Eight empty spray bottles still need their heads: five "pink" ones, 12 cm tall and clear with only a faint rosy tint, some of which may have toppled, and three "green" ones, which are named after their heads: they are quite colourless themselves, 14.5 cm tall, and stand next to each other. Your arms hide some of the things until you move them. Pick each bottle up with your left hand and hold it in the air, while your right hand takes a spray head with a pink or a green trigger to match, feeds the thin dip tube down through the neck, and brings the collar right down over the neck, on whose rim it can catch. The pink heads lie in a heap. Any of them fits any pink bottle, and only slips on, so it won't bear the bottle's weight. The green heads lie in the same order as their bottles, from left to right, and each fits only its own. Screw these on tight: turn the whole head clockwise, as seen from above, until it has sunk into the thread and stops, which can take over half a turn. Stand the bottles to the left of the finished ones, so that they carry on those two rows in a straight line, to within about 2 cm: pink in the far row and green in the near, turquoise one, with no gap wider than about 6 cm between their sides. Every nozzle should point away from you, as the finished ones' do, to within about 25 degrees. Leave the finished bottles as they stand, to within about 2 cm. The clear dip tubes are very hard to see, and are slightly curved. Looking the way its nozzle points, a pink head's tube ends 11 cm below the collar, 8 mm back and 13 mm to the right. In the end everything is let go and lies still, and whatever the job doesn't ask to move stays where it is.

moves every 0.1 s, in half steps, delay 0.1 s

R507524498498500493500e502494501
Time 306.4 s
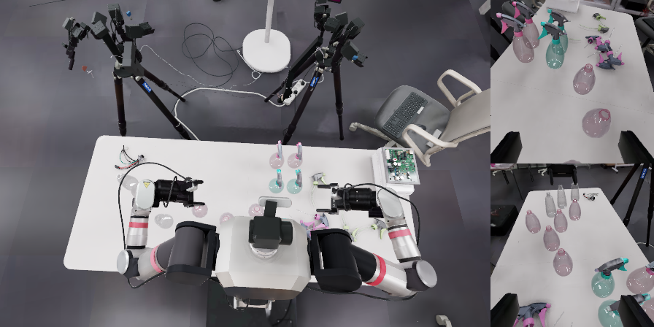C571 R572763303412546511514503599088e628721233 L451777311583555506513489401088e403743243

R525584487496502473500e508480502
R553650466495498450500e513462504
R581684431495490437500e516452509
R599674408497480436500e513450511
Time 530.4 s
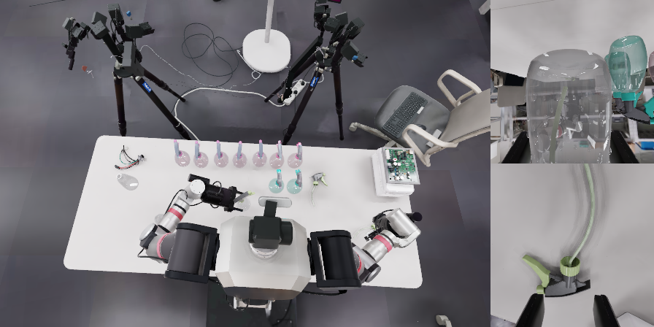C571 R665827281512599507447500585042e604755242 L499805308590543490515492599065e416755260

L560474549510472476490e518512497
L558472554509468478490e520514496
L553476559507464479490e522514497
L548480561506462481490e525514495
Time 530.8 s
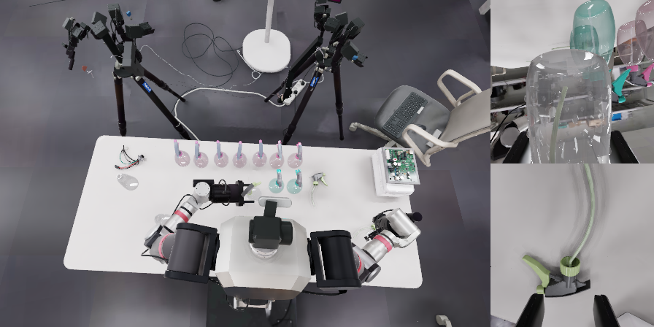C571 R665827281512599507447500585042e604755242 L511799319595527515489485598065e420758260

L539488561503460484490e527514496
L531496560497458489490e527514496
L522510555494458494490e527514496
L516520547492460498490e527514496
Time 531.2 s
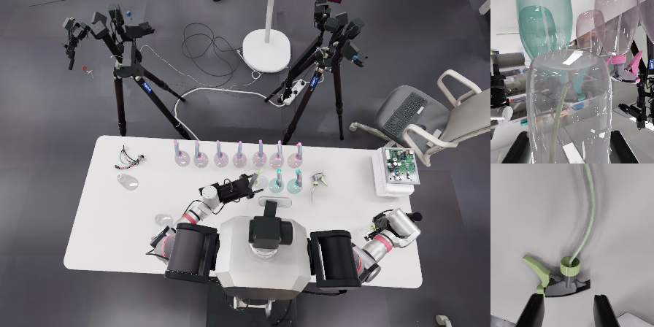C571 R665827281512599507447500585042e604755242 L517799333588520544458487590065e425760259

L511532537487462502490e527512496
L506542527484464505490e527512496
L503548516482470509490e526510498
L503554505480474510490e524510497
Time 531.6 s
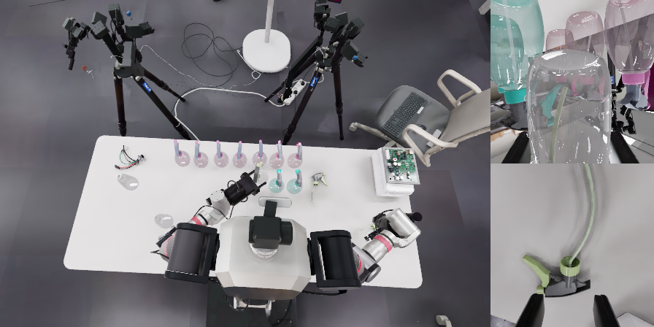C571 R665827281512599507447500585042e604755242 L517808339572529562436495577065e430763257

L503552497481478513490e524508497
L504550489481482513490e523508495
L505544485482486511490e518506497
L503538484484490510490e513504498
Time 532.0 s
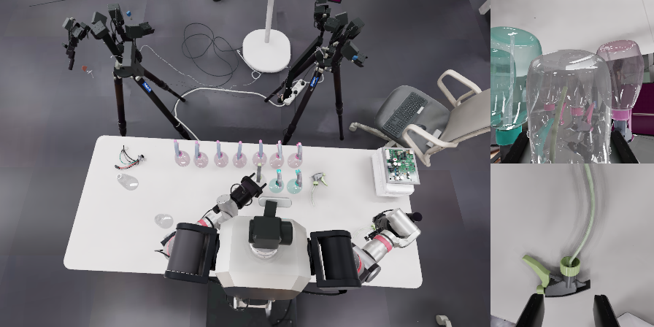C571 R665827281512599507447500585042e604755242 L517818338559544567426498567065e434764257

L504526487489494507490e511504499
L502514492494498504490e506502500
L503504497e502500501
hold
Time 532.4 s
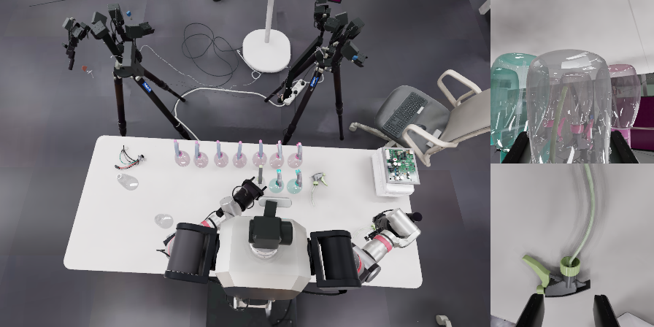C571 R665827281512599507447500585042e604755242 L517822336556550566424499565065e436765257

hold
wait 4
L500510500
L500520500
L497524501
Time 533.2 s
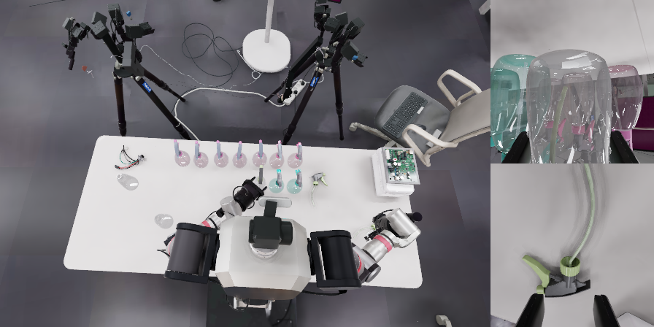C571 R665827281512599507447500585042e604755242 L518824336556550566425499566065e437765257

L496522499
L496516499
L496514499
L498508499
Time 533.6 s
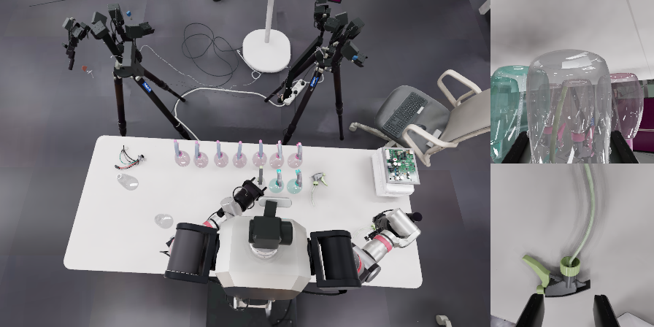C571 R665827281512599507447500585042e604755242 L518827336556550566425499566065e439766256

L497506497
L497504497500500500521
L496504499500500500521
L496502499500498500518
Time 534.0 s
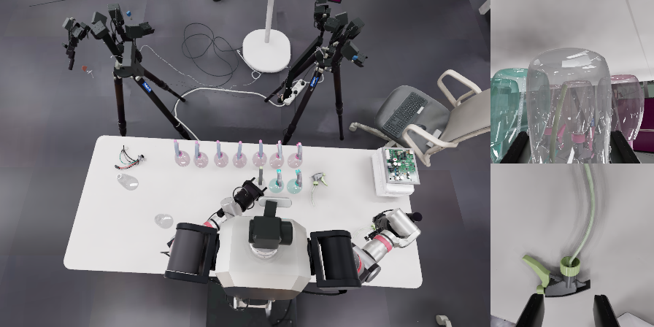C571 R665827281512599507447500585042e604755242 L518827336557550566425499566082e440766255

hold
hold
hold
hold
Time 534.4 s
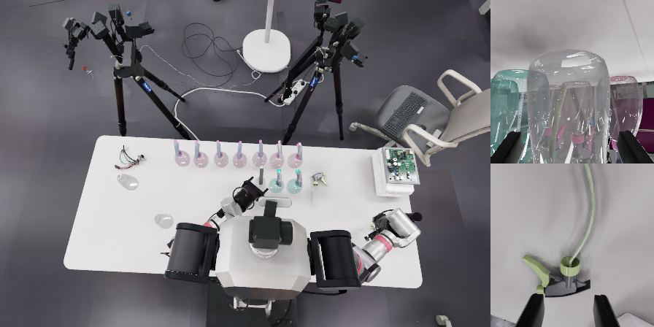C571 R665827281512599507447500585042e604755242 L517828336556550566424499565085e439766255

L494496494
L490490486
L487488483
L487486483
L487486483
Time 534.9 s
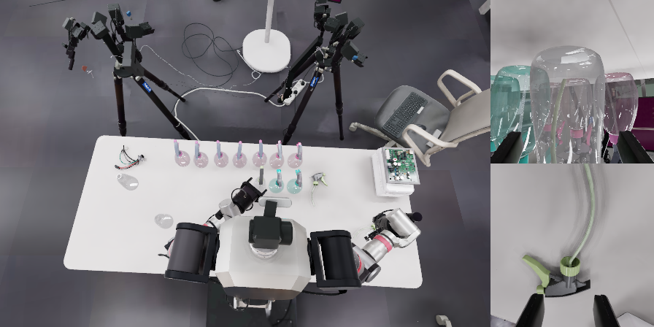C571 R665827281512599507447500585042e604755242 L515825333556550567424499565085e436765253

L488484484
L490484484e473492498
L490484486
L488484486
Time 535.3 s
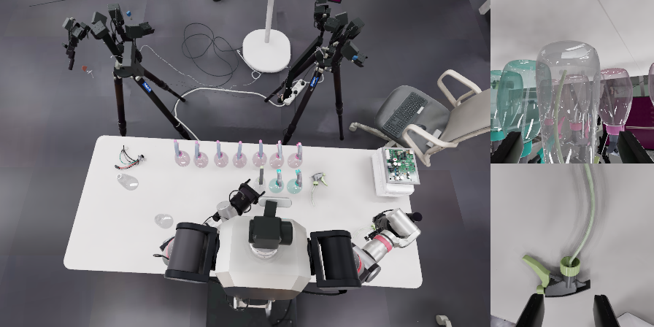C571 R665827281512599507447500585042e604755242 L513821331556550567424499565085e432763251

L488482484
L488484484
L490484484
L493492489
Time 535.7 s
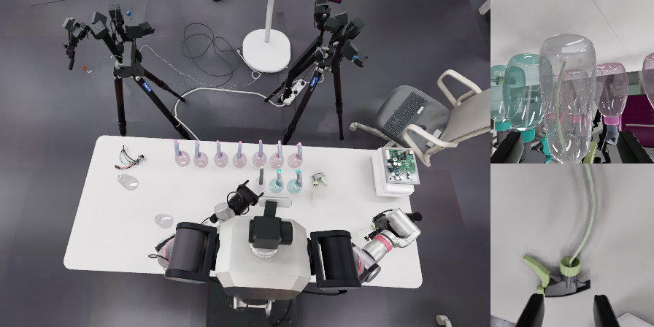C571 R665827281512599507447500585042e604755242 L511818328556549567424498565085e428762250

L497498495
hold
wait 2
L495502496496496499500e497498497
L480504489491486495500e498496479
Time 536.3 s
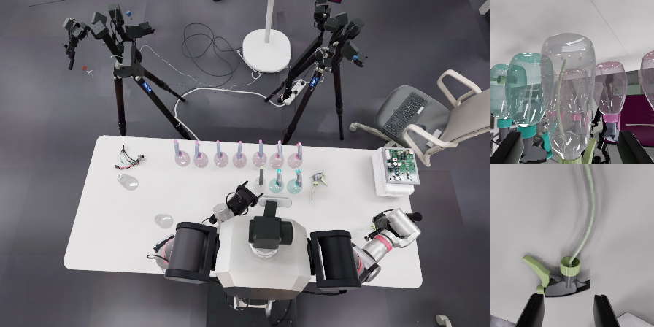C571 R665827281512599507447500585042e604755242 L510817327555550567423500564085e427761248

L462508480486474491500e502494454
L451508476485464489500e504492442
L453504477487466489500e504492447
L468502483492478493500e503492463
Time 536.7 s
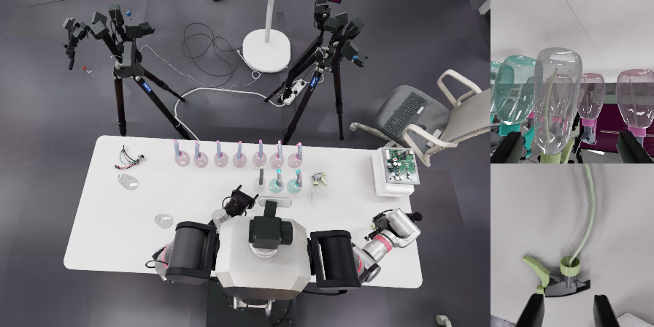C571 R665827281512599507447500585042e604755242 L501819323544554572412511546085e427760241

L485500495497490497500e503496484
hold
hold
hold
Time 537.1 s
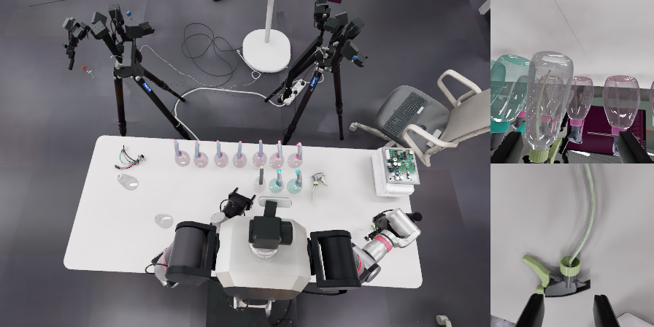C571 R665827281512599507447500585042e604755242 L499819323542554573410513542085e427759237

hold
L492504499498496499500e502500494
L467512498494484500500e502496486
L432524495489468503500e502494475
L399532489484454505500e503490465
L369536475481442507500e504484455
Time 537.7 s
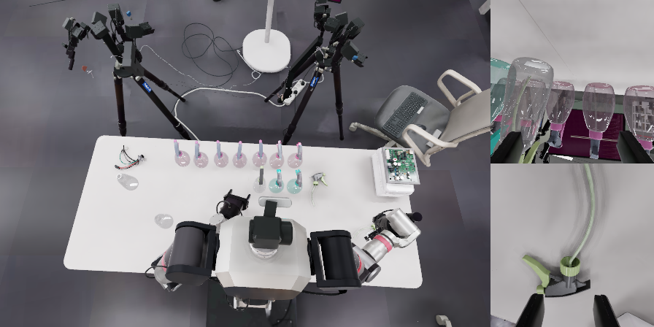C571 R665827281512599507447500585042e604755242 L486823322524560576403514520085e428758232

L346534461483432507500e504480449
L329526443487426508500e506476443
L321512428493422510500e508472442
L321498411498420514500e509470444
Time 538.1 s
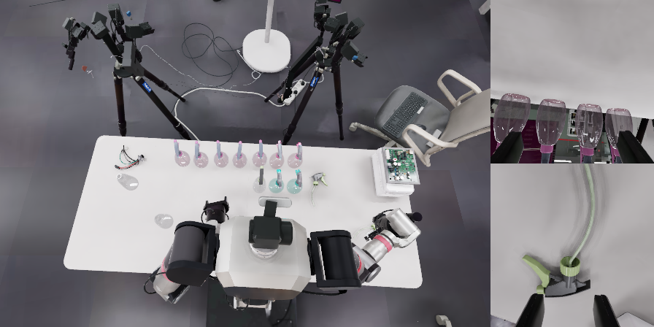C571 R665827281512599507447500585042e604755242 L451829311480568571406508466085e429753222

L328482401501424517500e508468448
L344470396505430518500e510468451
L368462401509438518500e510470457
L396460412511450518500e509474465
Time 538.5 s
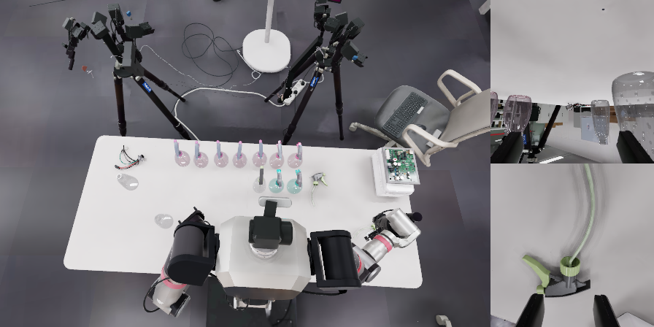C571 R665827281512599507447500585042e604755242 L417823290439560552435501424085e430747213

L425464432510464516500e506480475
L456478459505480510500e503488484
L484492484501494503500e502494494
L497498497
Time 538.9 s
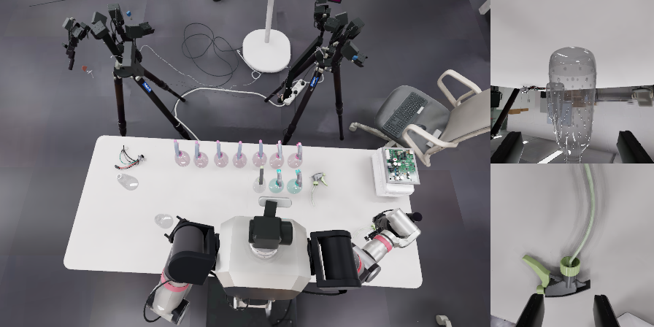C571 R665827281512599507447500585042e604755242 L407818281427553543449500414085e432744208

hold
hold
hold
R502512501499502497500 L492506506
R503524503 L484512510
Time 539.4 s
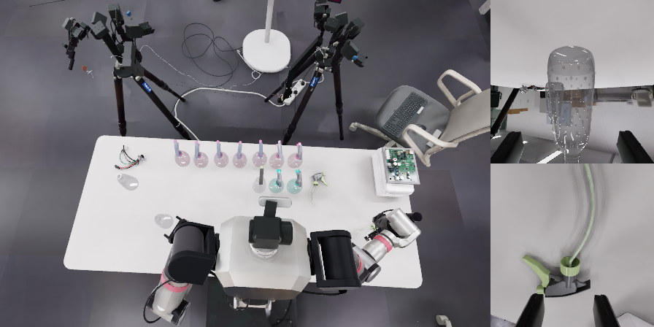C571 R665827281513599507448501585042e604756242 L406818281427553543449500414085e431744209

R501530504499504497500 L479514512
R501530503 L479514514
R499518504 L488508511
R499516502 L489506509
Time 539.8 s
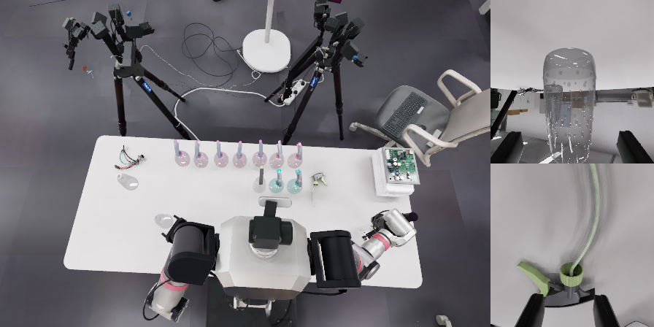C571 R665833281514599506450502586042e604756244 L403821283427553543449500414085e430745211

R503522505499502497500 L484510510
R503528503 L479514514
R504528506 L481514515
R505526504 L481514515
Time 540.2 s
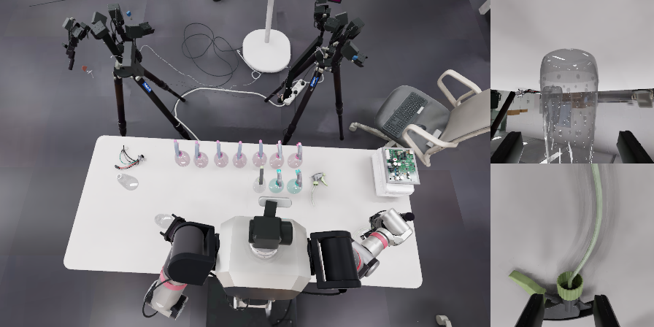C571 R666838281515599506451503587042e604756247 L399823285427553543449500414085e428746213

R503526503 L481514515
R503520503 L481512515
R503514503 L481512515
R503510503 L481514515
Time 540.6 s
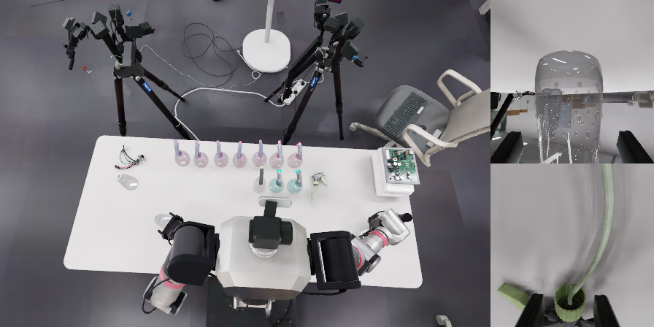C571 R667842282515599505451503587042e605755250 L396826287427553543449500414085e427748215

R501508503 L481514515
R501506503 L483512513
R503506503 L484510512
R501504503 L491506508
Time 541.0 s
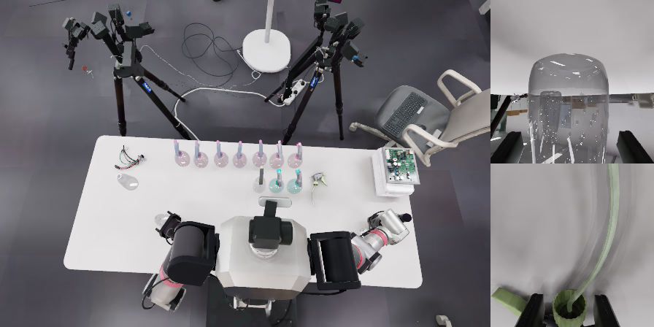C571 R667844282515599505451503587042e606754251 L392828289427553543449500414085e426749218

L496500505
R501500503500500500460 L499500504502500501460
R501500503500500500460 L499500504502500501460
R501498503501500498472 L501500504500500500460
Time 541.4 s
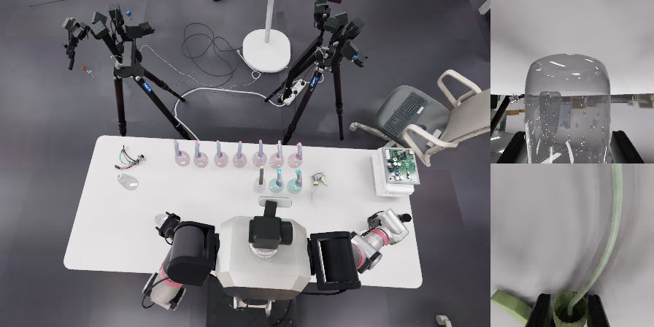C571 R667844282515599505451503587028e606754252 L391829289427553543449500414067e426749218

R499498502501500498473 L501500503500500500460
R499502497500500500473 L501500503500500500460
R499502497499500502473 L501500503500500500460
R501488503 L500488500
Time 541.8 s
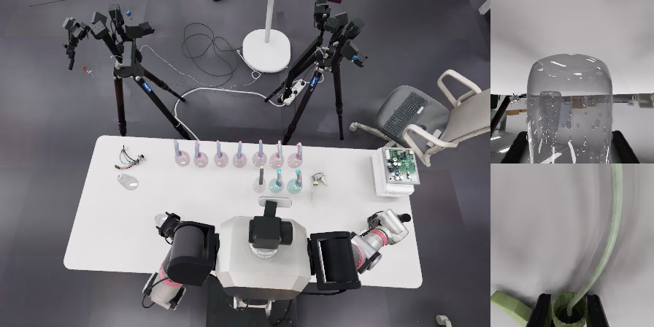C571 R667845281515599505451503587028e606754251 L392828290427553543449500414066e425749218

R501474503 L500478500
R501472498 L497472497
R499474497 L497472497
R498474499 L497472495
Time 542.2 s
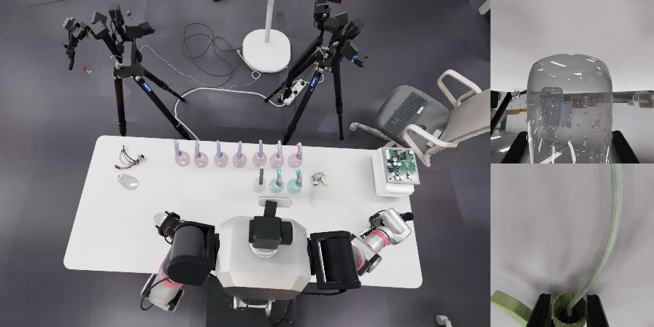C571 R667839282515599505450503587028e605755249 L392824290427553543449500414066e424747216

R499474497 L499472496
R499474497 L497472495
R501474498 L497470497
R501474498 L497470497
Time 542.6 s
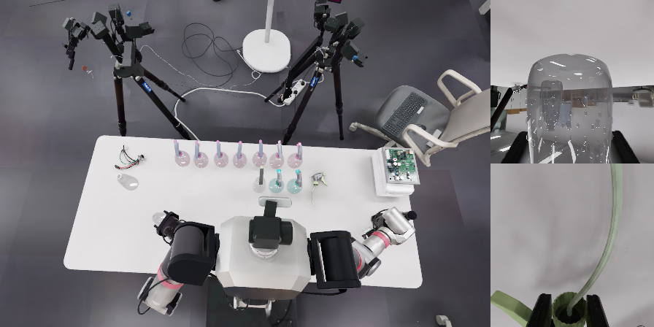C571 R667833282515599505450503587028e605755246 L392818290427553543449500414066e423744214

R499474497 L499472497
R498474499 L499472497
R499474497 L497472497
R501472498 L497472497
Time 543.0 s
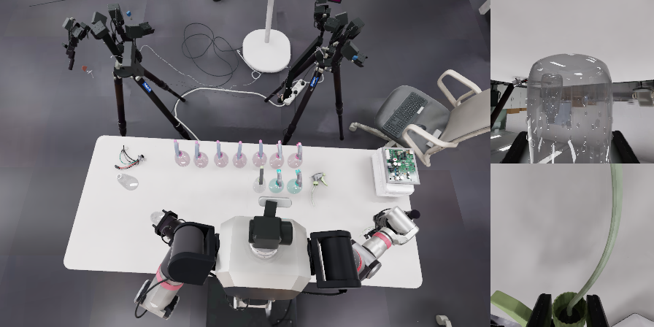C571 R667828282515599505450503587028e605755244 L392812290427553543449500414066e422742212

R501472498 L497472495
R500484500 L499482497
R501494498 L499494497
hold
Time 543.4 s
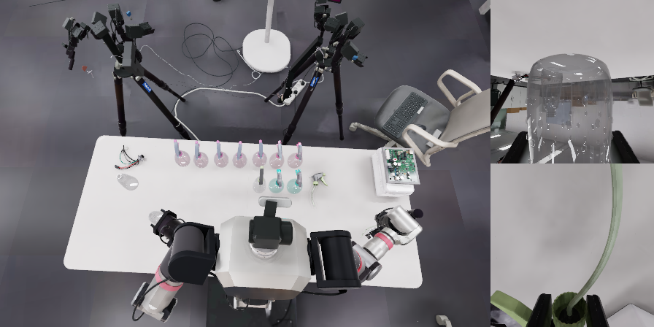C571 R667824282515599505450503587028e605755243 L392809290427553543449500414066e421740211

hold
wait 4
R495500509503496499490e498502499
R485494535506484500490e496502501
R467488569513466500490e497502503
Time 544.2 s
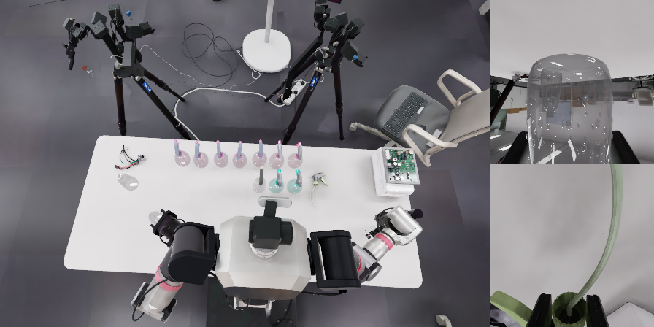C571 R666824285515599508447501585028e604755243 L392809290427553543449500414066e421740211

R446480602519450500490e497502503
R420474626525436502490e495504503
R388466639528424503490e495504503
R356456641533414502490e493506502
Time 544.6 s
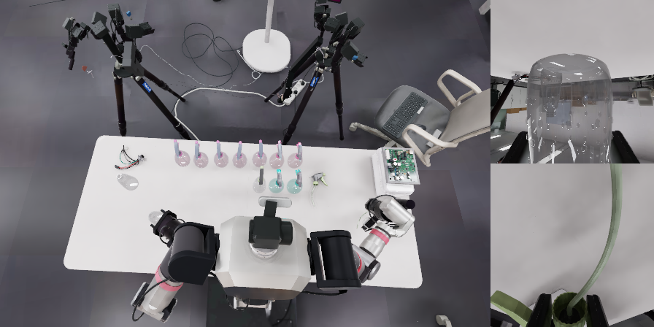C571 R649818310505595530415488552028e603756243 L392809290427553543449500414066e421740211

R323448632539408504490e491506501
R291440614541406509490e490506499
R270430588543406512490e489506501
R262422556546408513490e490508499
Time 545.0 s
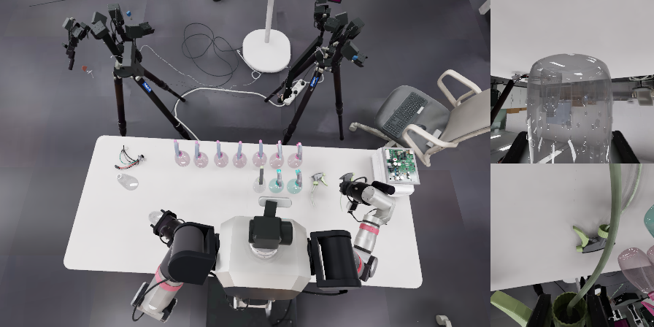C571 R608805334471582550404478481028e602757243 L392809290427553543449500414066e421740211

R261416524547412517490e489506496
R275412493544420520490e490506499
R299410471542430520490e490506497
R329416456538442520490e490506497
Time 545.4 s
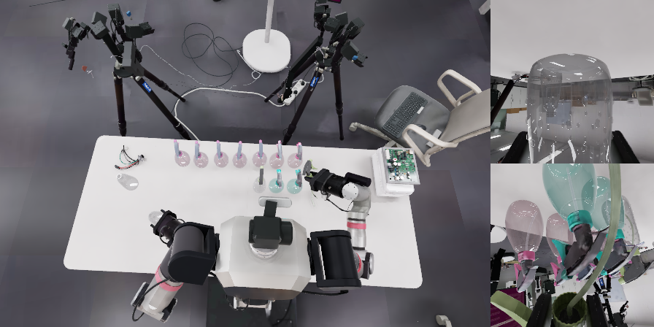C571 R561786334432558545436484425028e600758243 L392809290427553543449500414066e421740211

R364428452529452520490e492504498
R404444459522466516490e496502501
R445466476514480509490e498502499
R480488489505492504490e498500499
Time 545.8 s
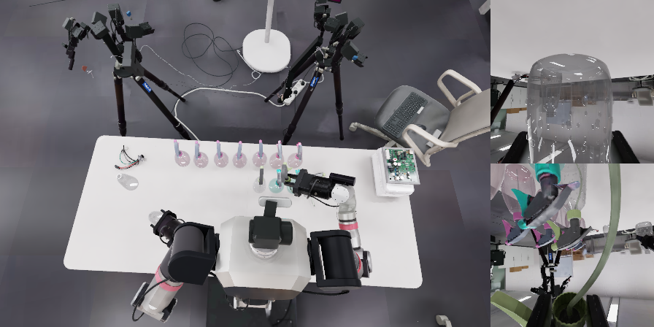C571 R540775326416543534459492409028e598759242 L392809290427553543449500414066e421740211

R496498499
hold
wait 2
R475490492504494508490e496502501
R419466470511480525490e483510501
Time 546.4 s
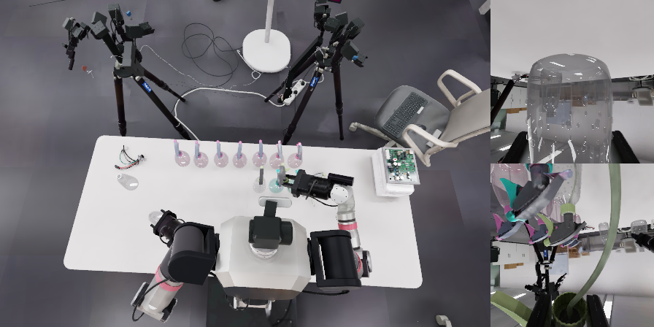C571 R538773325415541532462493408028e597760242 L392809290427553543449500414066e421740211

R363432442520466544490e470516503
R338400421523462560490e461518502
R353388415522466564490e460518502
R390398425514474555490e463514503
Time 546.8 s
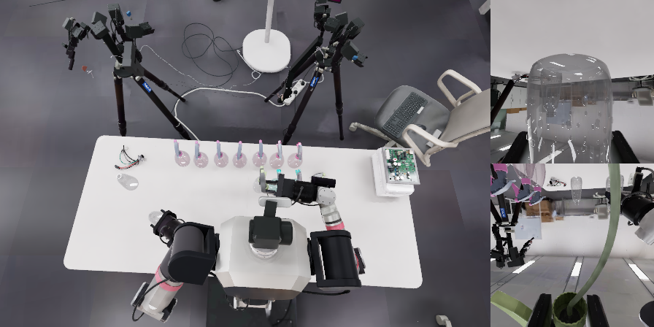C571 R509755311401501512488499401028e592762243 L392809290427553543449500414066e421740211

R436432452507486536490e477510501
R474472481504494514490e491504501
R495496496
hold
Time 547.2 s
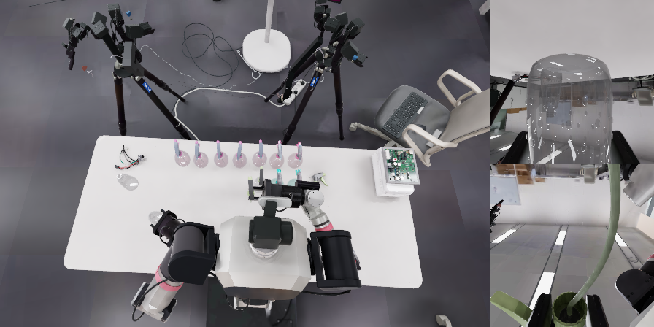C571 R501747305401485505495501400028e588764243 L392809290427553543449500414066e421740211

hold
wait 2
L515506513499508497490e498504506
L559520552499528491490e491512520
L625532601497556484490e482524543
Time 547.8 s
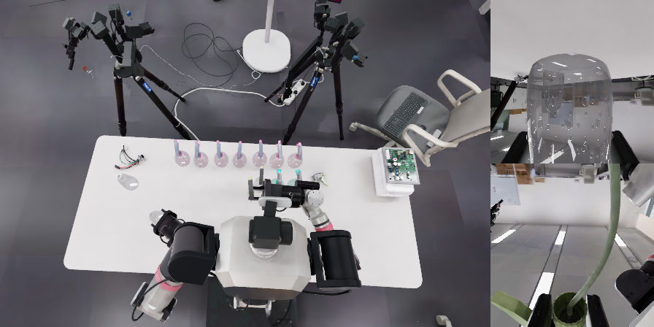C571 R501747305401485505495501400028e588764243 L396810294432555548442500418066e419741214

L687534631495582482490e474532563
L736526630497600482490e469534578
L770508607500614485490e469532591
L782492565507622492490e469526597
